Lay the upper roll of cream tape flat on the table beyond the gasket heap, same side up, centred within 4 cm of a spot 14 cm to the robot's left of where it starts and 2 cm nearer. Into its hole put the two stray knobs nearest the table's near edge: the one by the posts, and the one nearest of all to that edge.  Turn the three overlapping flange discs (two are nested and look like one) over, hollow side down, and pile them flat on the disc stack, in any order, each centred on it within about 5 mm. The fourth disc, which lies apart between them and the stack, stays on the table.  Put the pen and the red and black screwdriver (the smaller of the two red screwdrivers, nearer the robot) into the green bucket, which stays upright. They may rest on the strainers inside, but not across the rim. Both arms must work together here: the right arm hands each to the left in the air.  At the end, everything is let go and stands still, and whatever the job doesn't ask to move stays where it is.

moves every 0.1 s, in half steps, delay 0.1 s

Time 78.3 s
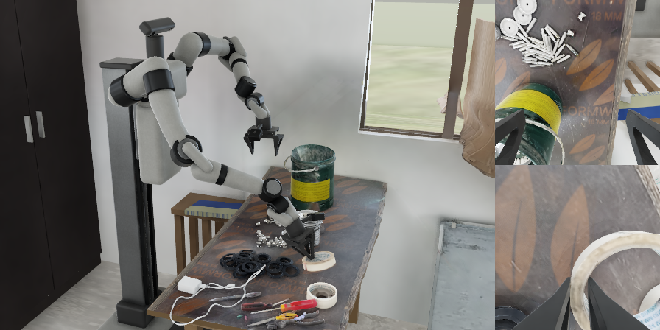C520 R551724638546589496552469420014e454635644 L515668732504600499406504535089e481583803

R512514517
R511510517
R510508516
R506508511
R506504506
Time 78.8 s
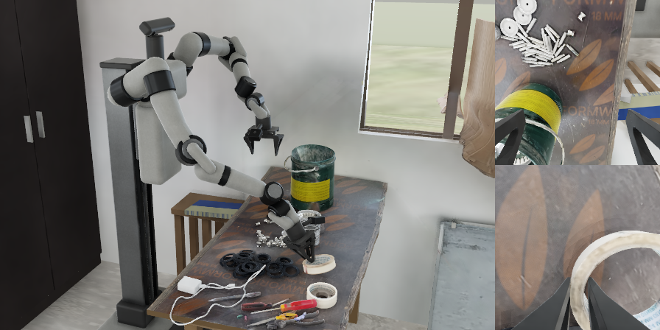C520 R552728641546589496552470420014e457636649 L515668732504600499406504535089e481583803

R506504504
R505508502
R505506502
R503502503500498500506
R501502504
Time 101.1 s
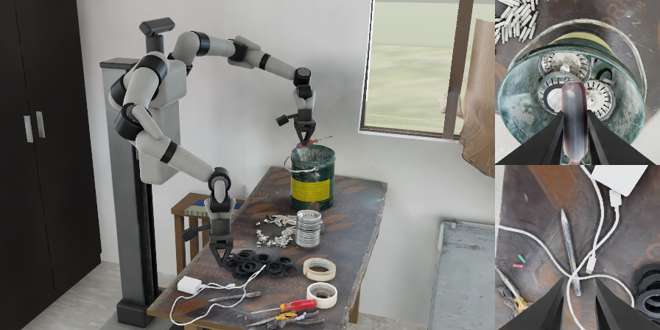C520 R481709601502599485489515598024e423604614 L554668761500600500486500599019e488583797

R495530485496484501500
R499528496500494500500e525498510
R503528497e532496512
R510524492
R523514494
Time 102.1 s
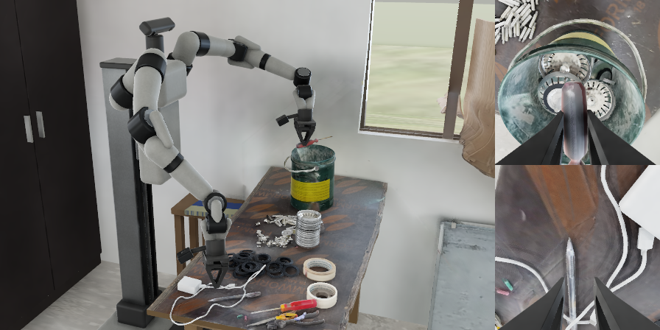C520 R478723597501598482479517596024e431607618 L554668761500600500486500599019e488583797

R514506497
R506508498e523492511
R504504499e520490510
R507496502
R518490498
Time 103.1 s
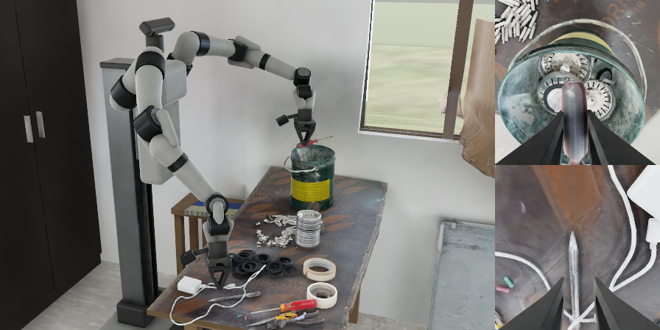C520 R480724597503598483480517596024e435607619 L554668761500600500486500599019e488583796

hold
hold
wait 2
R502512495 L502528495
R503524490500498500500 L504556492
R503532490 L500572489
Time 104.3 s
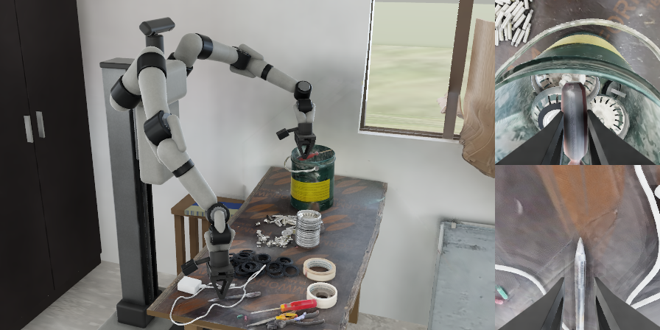C520 R482730594504598482478518596024e441611624 L555682760500600500487500599019e491590794

R496502501e517494511 L497530499
R494502502e517494513 L500522500
L500512500
R506496500 L500512500
L500514500
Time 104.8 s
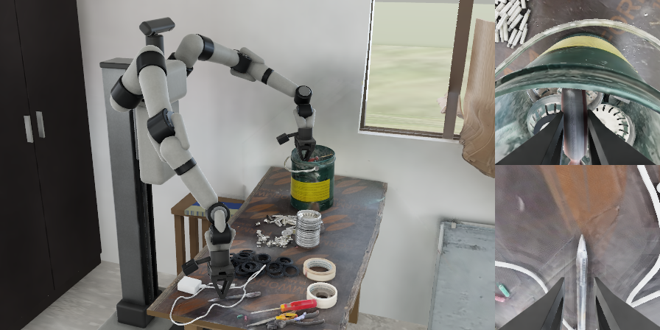C520 R482730594504598482478518596024e443610625 L555686760500600500487500599019e492593793

R494504500 L499518498
R496502501 L499518498
Re515496512 L499516498
Re512496510 L500510500
R505498496 L498506501
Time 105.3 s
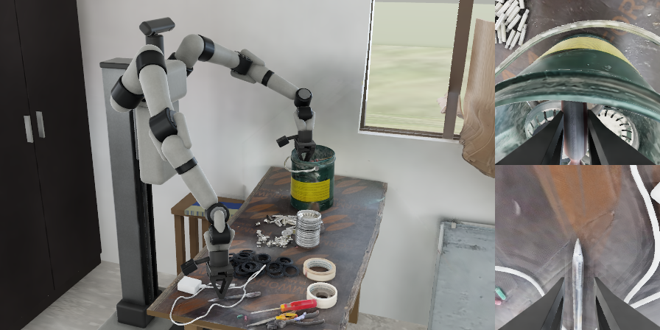C520 R481730595503598483477518596024e444610626 L555689760500600500487500599019e492595793

R506498500 L500504500
R494502500 L500504500
R493502498 L500504500
hold
hold
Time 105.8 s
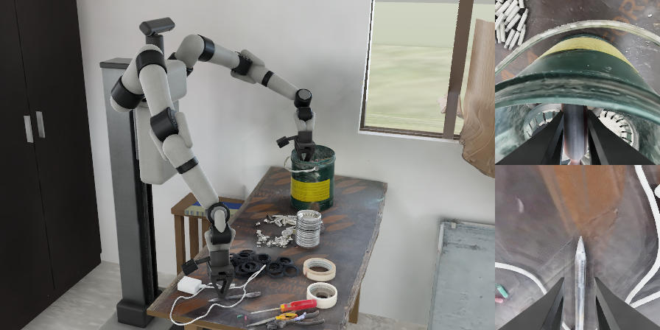C520 R481730595503598482477518596024e444610626 L555690760500600500487500599019e492595793

hold
hold
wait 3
R500506500
R500510500
R500512500
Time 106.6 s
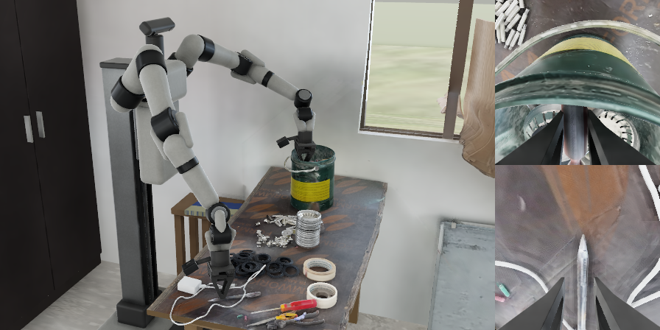C520 R482730594504598482478518596024e445610626 L555690760500600500487500599019e492595793

R498512505
R498510505
R499508503
R498508501
R498506501
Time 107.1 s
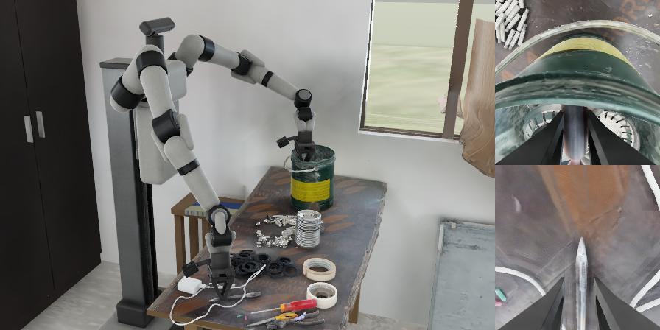C520 R482731594504598482478518596024e445611627 L555690760500600500487500599019e492595793

R499506503
R499508503e510506509
R499508503e510506511
R499506504
R500500500
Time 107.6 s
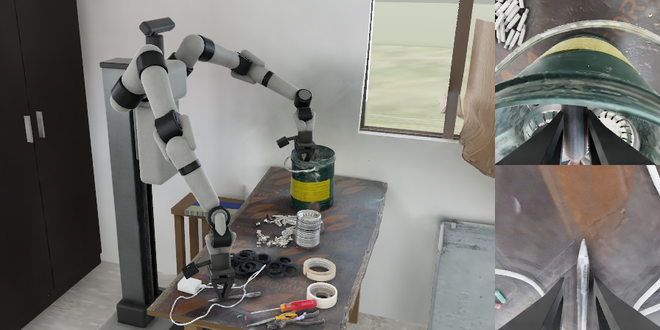C520 R482732594504598482478518596024e446612629 L555690760500600500487500599019e492595793

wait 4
R498502501
R499502503500500500496
R499502503
R497502503500500500493
hold
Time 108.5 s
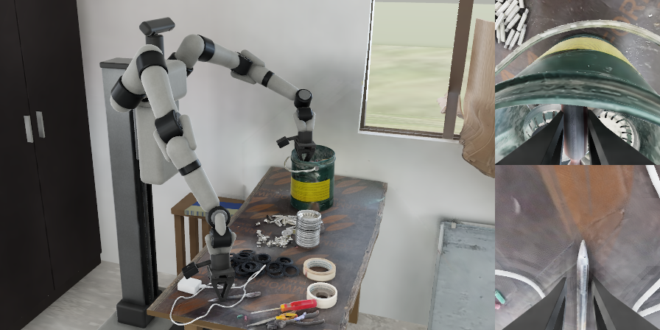C520 R482732594504598482477518596020e447612629 L555690760500600500487500599019e492595793

R499502503500500500481 L498500501501500502514
R499502503500500500483 L500500500500500500512
R498502501500500500493 L500500500500500500511
R498502501500500500493
R499502503500500500493
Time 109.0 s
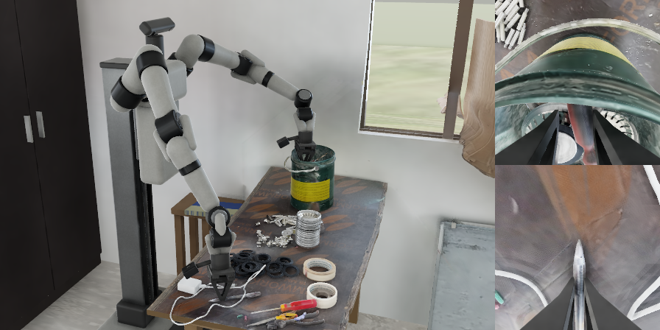C520 R482732594504598483477518596008e447612629 L555690760500600500486500599029e493595793

hold
hold
R489500500 L500470500
R480498497 L500440500
R476498498 L503428501
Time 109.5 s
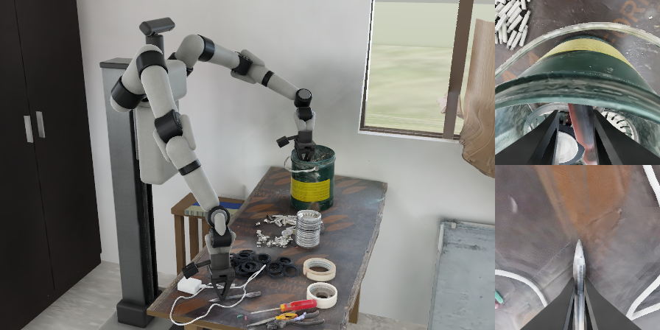C520 R482732595504598483477518596008e446612628 L555688759499600499486501599029e492594793

R465498491 L506422506
R459498487 L498426507
R460498484 L498434505
R456498484 L502460506
R450498484 L498488505
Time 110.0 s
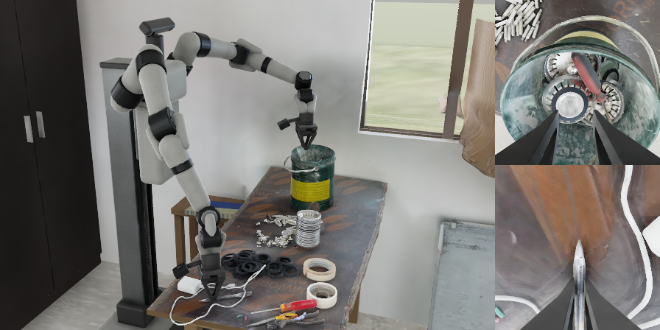C520 R475732594505599484477517596008e442609625 L556670759500600499486501599029e490585795

R445496477497502503493 L493502505
R442496470 L494502502
R463476473 L495500504
R481462481 L495502504
R496458484 L497500503
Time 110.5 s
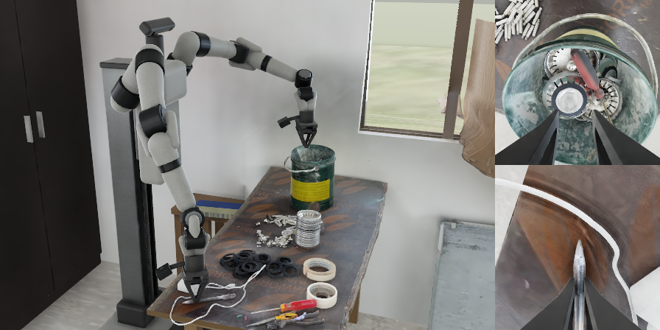C520 R463731591502599484477517596008e436606622 L556670760500600499486501599029e489584795

R507460483
R498468488
R495474491
R498476490
R500478489
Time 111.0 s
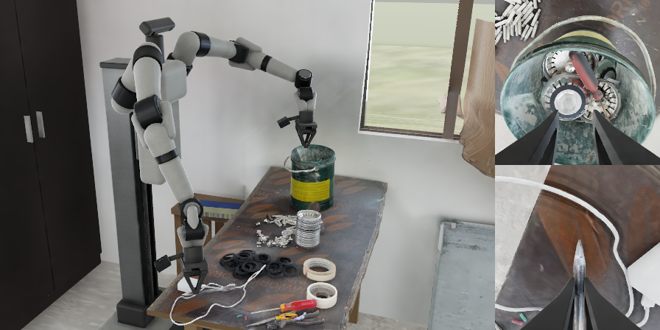C520 R463724590504599483477517596008e434599620 L555670760500600500486500599029e489584795

R498482490
R497484491
R497482491
R497482492
R499488492
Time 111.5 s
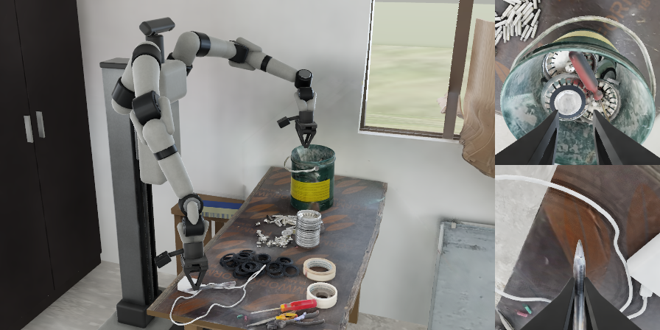C520 R464721590504599483477517596008e433596620 L555670760500600500486500599029e489584795

R497492492
R497496492
R497496492
R497496491
R497496491
R497496492
R501496496
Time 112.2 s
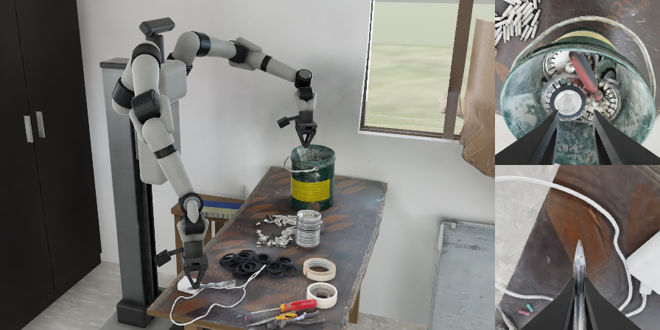C520 R464720590504598483477517596008e433595620 L555670760500600500486500599029e489584795

R499498496
hold
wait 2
R501470502 L494498483494500502500
R503440503 L488494466489502504500
R509420501 L484492457487504505500
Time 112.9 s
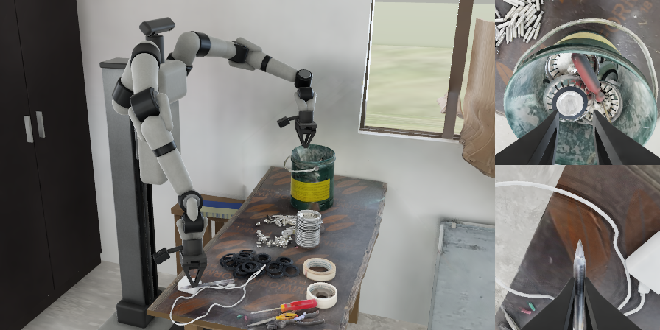C520 R462717590502598483477517596008e432593619 L555670758499600498486502599029e489584795

R524430519506500500493 L484490457487504505500
R529446545513500502493 L485490452485504505500
R532454559518500502493 L487488452485504505500
R534462564518502502493 L486488450485504505500
R539466562516502503493 L485488448484506504500
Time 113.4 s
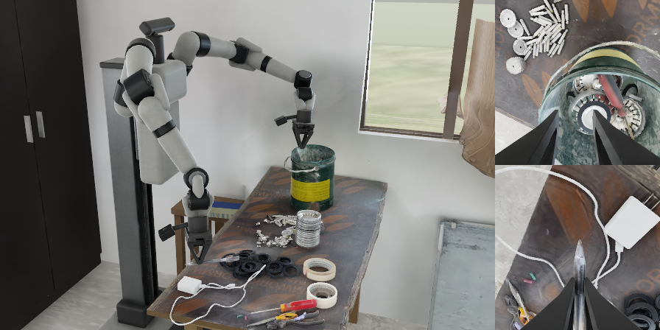C520 R466702596501599489478510597008e429581620 L550668750493599488487511599029e490584795

R542472570518500502493 L487488447484506504500
R535482551513498500493 L493492464490504502500
R532482548513498500493 L492492465490502502500
R531478557515500501493 L490490459487502505500
R540470571520500501493 L485490452483504506500
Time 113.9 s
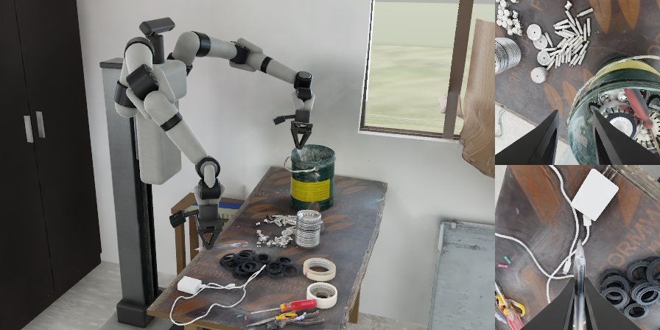C520 R473697608498600500480499598008e431579621 L547666741489597479490520597029e490585795

R535478551513498500493 L492494467490504502500
R531480551513500500493 L492492467490502502500
R530476559515500501493e504502501 L489492457487502505500
R538470571518500502493e508502499 L486490450483504506500
R530482547513500500493 L490496465489504504500
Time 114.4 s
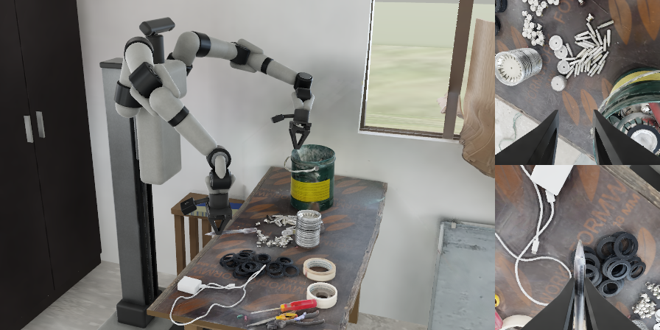C520 R481690621498599512481488597008e433577622 L545664734485594470491529595029e491586794

R516486545511500502493 L492494467488502502500
R522482560517500505493 L491490457486502503500
R535472573520500503493 L485488448485504505500
R533480552513498500493 L491490463489502504500
R527482546511500500493e505512496 L492492465488502502500
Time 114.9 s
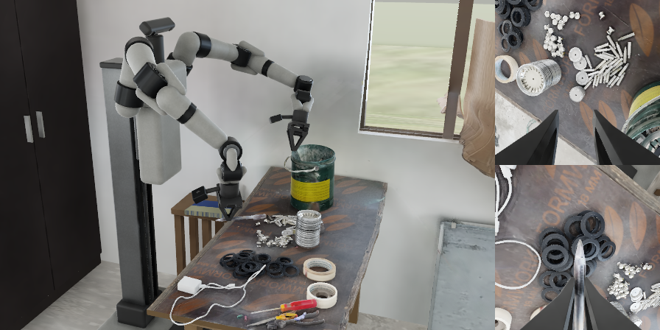C520 R487685633496597523482477596008e436578623 L542663726481591463492536593029e492587793

R527478558516500503493e507516495 L490492459486502503500
R534476571520500501493 L485490452485504505500
R514490544512500504493 L492492465489502504500
R519490553512500504493 L492494465488502502500
R529484564516500503493e514524497 L491494463486502503500
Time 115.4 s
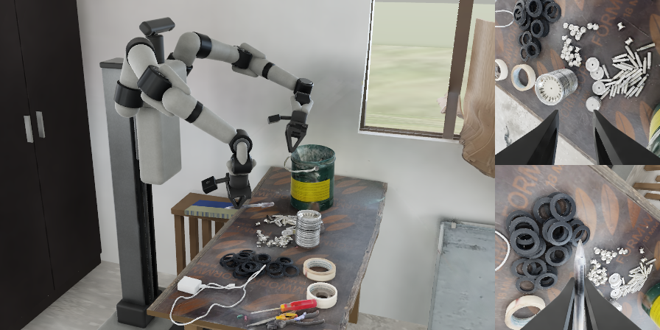C520 R492681644494594533484467593008e438580623 L539662719477587456492543590029e493589791

R537480574519500500493e516532496 L488496453483504506500
R518492549511500500493 L492496467489504504500
R506500547510500505493 L492498467489502504500
R522492560514500503493 L491500463487502505500
R535486579518500502493e525540504 L488502453485502505500
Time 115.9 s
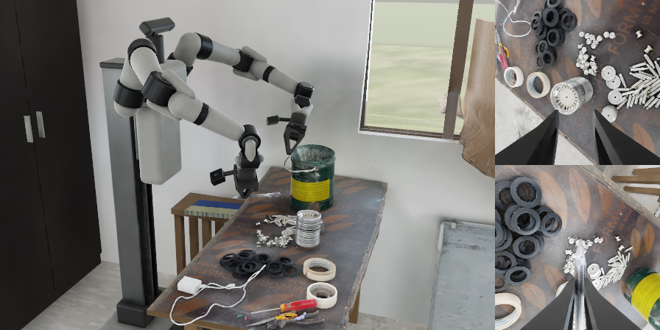C520 R498677656494590543486456589008e441584623 L536661713473582449493551586029e494592790

R525490551511498500493e511538496 L490502467489502504500
R514498550511498502493 L492502467488502502500
R512502562515500505493 L492504460486502503500
R530492576518502504493 L486510454485502505500
R525490553511500500493e517536507 L489510470491502503500
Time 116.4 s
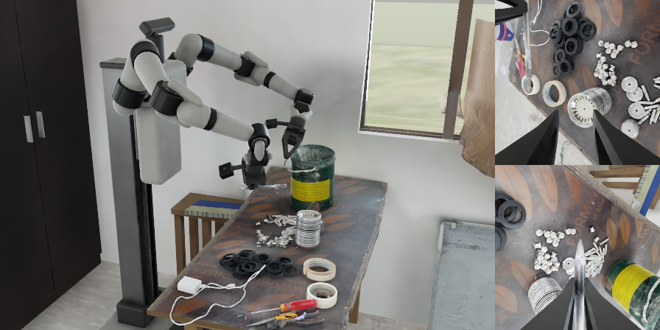C520 R504674670492584554488446583008e446590624 L533662704469575442492559581029e496597788

R521494548509500501493e514540503 L494510472491502503500
R515498552514500503493 L497510469490502502500
R513502555515500505493 L492512467489502504500
R519494553513500502493 L490512472491502503500
R515490537508500499493 L497506480492500501500
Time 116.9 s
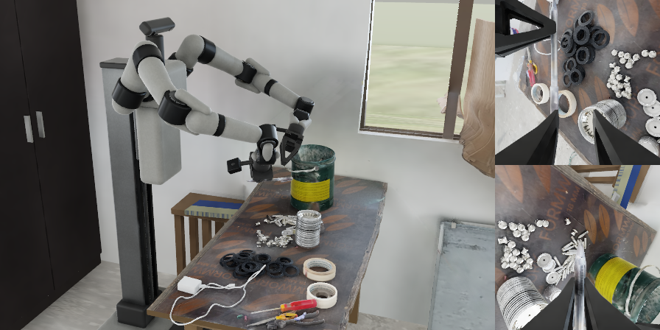C520 R509673682491579561489438578008e450597626 L531665698465570438491564576029e497602785

R510496516e503522501 L498504477492502501500
R506500506e499522498 L495506474492502503500
R498502507 L495508474492502503500
R495502508 L494506479492500503500
R498500507 L498504484494500500500
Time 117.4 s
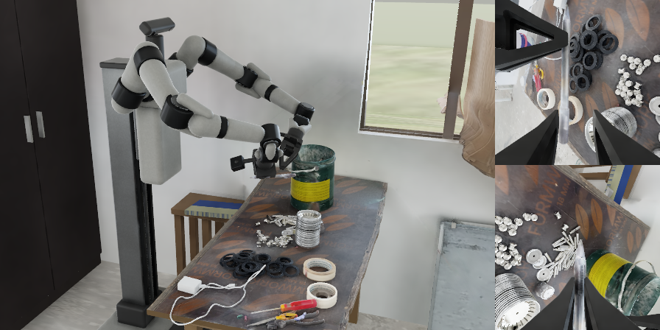C520 R512672685492577563489437577008e452600627 L529667694463566435491567573029e498606782

R498500507 L498504484494500500500
L500502481494500500500
L498504484494500502500
L500502487
L501500491
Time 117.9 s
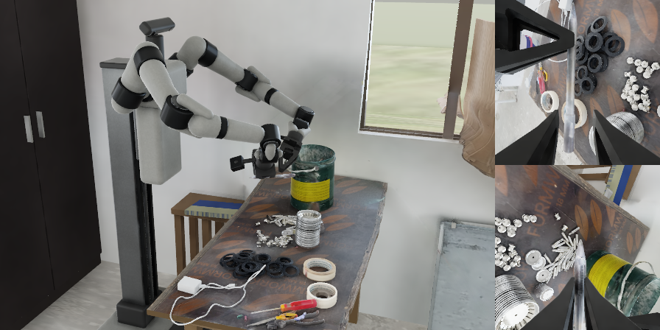C520 R511672685492577563489436576008e452600627 L528668692462564433490569571029e498609781

L502498493
L504498492
L504498492
L502498495
hold
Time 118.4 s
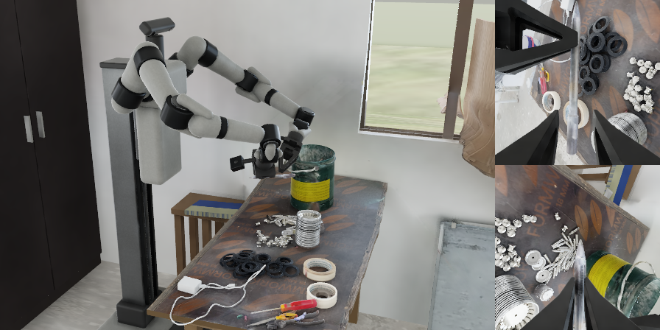C520 R511672685492577563489436576008e452600627 L528668691462563432490570571029e498609780

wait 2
L497508491499502498500
L492512484
L489514481
L493510488
L494506489499502498500
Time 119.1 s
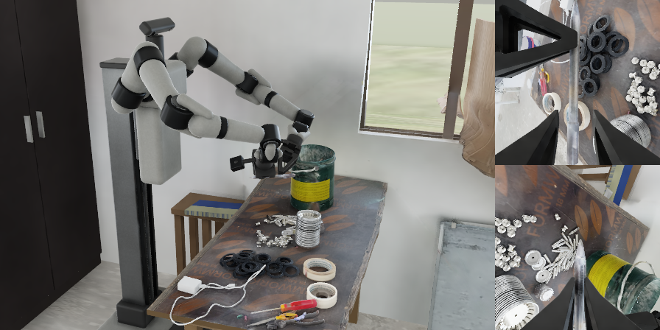C520 R511672685492577563489436576008e452600627 L528670688462563432491570570029e498611779

L494506489
L494506489
L493504488
L494504489
L494506489499502498500
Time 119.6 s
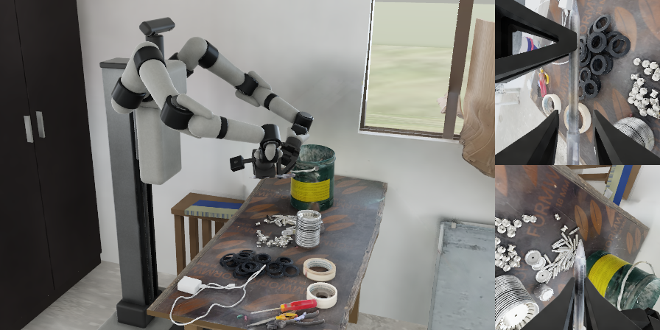C520 R511672685492577563489436576008e452600627 L527672686462563433492571570029e498613778

L495504491
L497500492500502500470
L499498496500502500470
L499496498500500500483
L502496499500500500492
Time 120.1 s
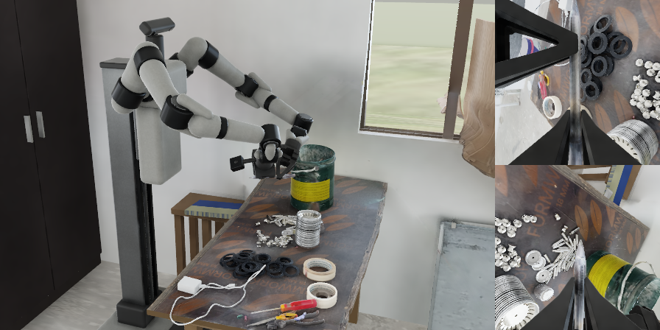C520 R511672685492577563489436576008e452600627 L526673685462563433493571570009e498614777

L501498502500500500492
L500498500500500500492
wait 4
R500498500500500500519
R501498497500500500519
R502498499500500500516
R500500500
hold
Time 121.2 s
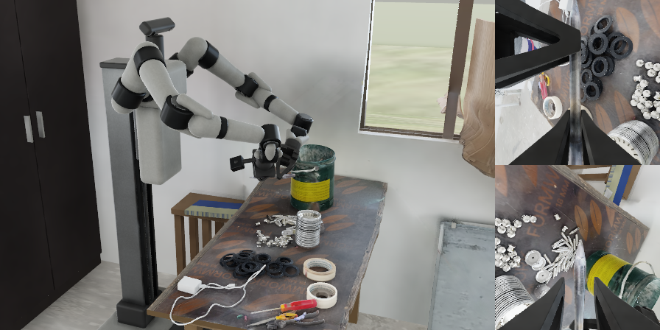C520 R511672685492577563489436576025e452600627 L526673685462563433493571570009e498614777

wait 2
R503478480
R505454460
R512438451
R519486470490500491510 L509484524507500495492
R519542500484498486510 L518468549514498493492
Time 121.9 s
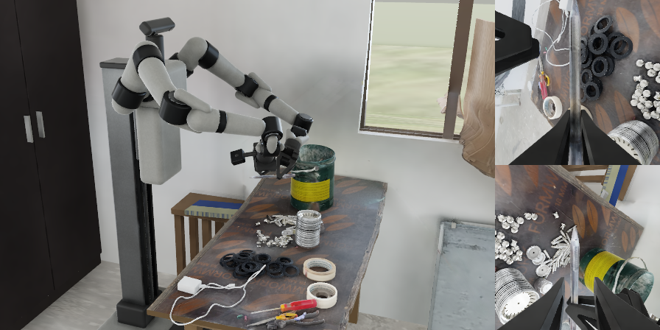C520 R512665680492577563488437576027e451597626 L526673685461563433494571571009e498613778

R519572517481498483506 L530458566519496489492
R506548521490498491500 L526472544514496491492
R511540519490498489510e504528505 L520478544514496493492
R523552515484498485510e505532507 L519476553517498494492
R524568519481498481506 L529466568520496491492
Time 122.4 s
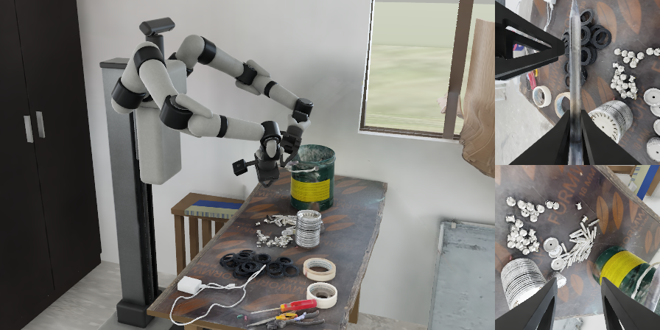C520 R516676680500585552481449584040e451600627 L529666696466573441496562579009e497602784

R507544521490498491500 L528472543512496491492
R510540522490498489510 L523484545512498493492
R524548519486498484510 L524490555517498494492
R525560527482496481506 L536484570520496491492
R507542525490496491500 L532484548512496493492
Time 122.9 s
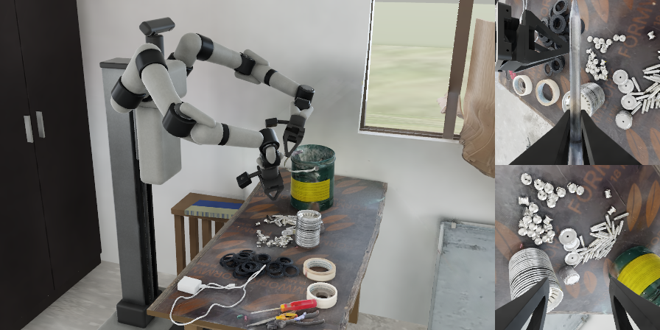C520 R521689684510591540475463589051e453607629 L536661709473583451499551586009e496594788

R514540521488498491500 L528492543512496493492
R528546520484500485500 L533498552516496492492
R532558531482498481500 L543498567520496491492
R508542529490498491500 L533496550514498493492
R516538526490500491500 L531496546512498493492
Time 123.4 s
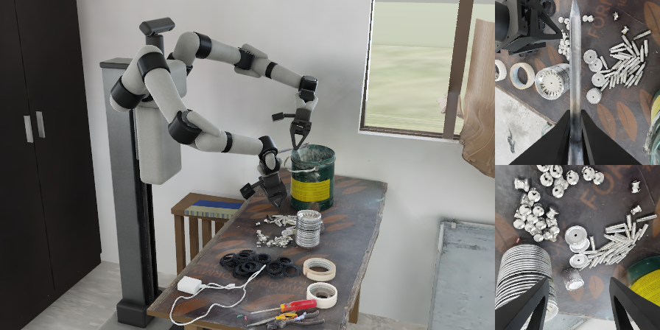C520 R525700690519594530469477592051e456614635 L544660721479590461498539592009e495589789

R531542527484498485500 L536498553516498492492
R536554534481498481500 L550498567519496489492
R512534538492498490500 L531496538512498491492
R515532529492498490500 L530496536511498494492
R526540520487498488500 L535500549514498493492
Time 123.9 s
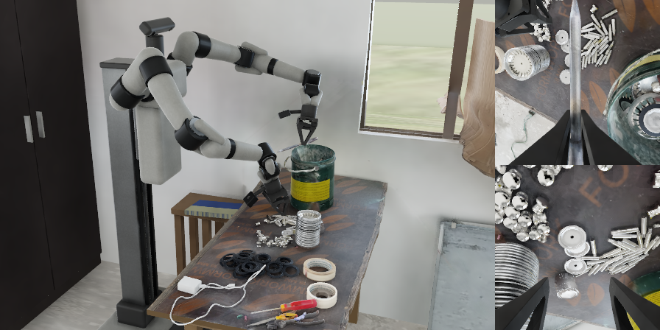C520 R530710697528594520466490593051e460621642 L551660733485595472499529596009e495588788

R528556520484500486500 L547498566519496489492
R509536531493498492500 L529496539512498493492
R508532523 L528496537512500493492
R517540507 L536498547514500493492
R518550502 L542498557516496492492
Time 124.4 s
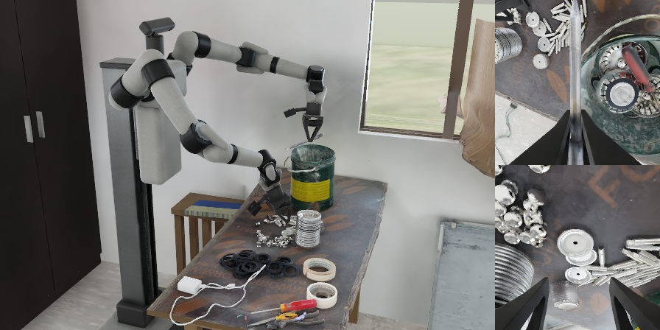C520 R534720699535593512465501594051e462625650 L559659745491598483499516599009e496588787

R507534514e517502534 L527500539513498495492
R506510517e514490521 L520502525509500497492
R508494510 L521500524509500495492
R511492502 L520500531509498495492
R506496500 L514502527508500497492
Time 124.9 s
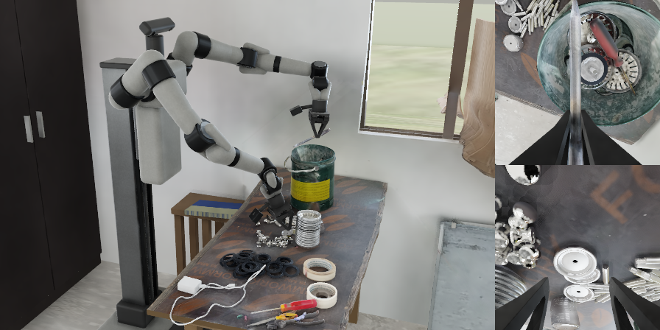C520 R535726700534593512465501594051e464626655 L567659755497600493497507600009e498588784

R503498501 L511504519506500498492
R505498502 L509506514506498498492
R503498501 L507506512
L507506512504500501492
Re506488504 L505506513
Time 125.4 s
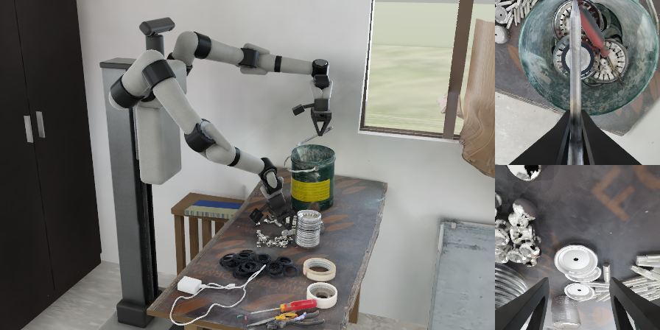C520 R536726700535593512465501594051e465626655 L569658759499600497497503600009e499589783

Re506488504 L503506509504500501492
L505504509
L503504508
L501504504
L499506503
